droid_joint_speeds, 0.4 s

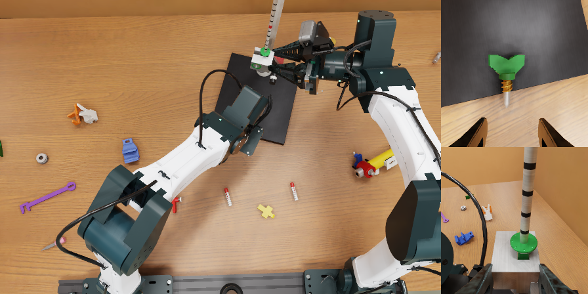R joints 3 102 80 -16 -68 -37, 430 -80 282, 27 93 -23, 96 -28 2, 35. L joints -39 110 75 -29 -4 -7, 357 -24 83, 37 -22 -90, -50 -86 0, 39. Camera 34 43 928, 32 -1 -95, -3 -100 0

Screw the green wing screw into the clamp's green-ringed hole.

[0.00, 0.00, 0.00, 0.00, 0.00, 0.00, 1.00, 0.00, 0.00, 0.00, 0.00, 0.00, 0.00, 0.57]
